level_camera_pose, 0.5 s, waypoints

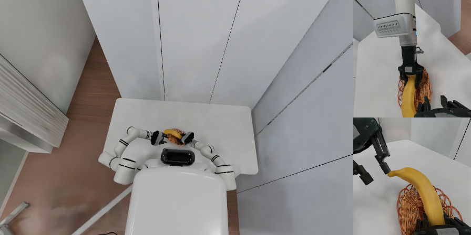R 46 1424 565, -55 64 54, 65 -8 75, 34. L -60 1336 509, 61 78 14, -36 43 -83, 29. Camera 1468, 1 89 46, 100 -2 0
R512856391445564554565492575034 L485834377561578514464543417029

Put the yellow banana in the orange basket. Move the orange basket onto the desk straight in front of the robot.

R512857391445564554565492575025 L484833377561578514464543417030
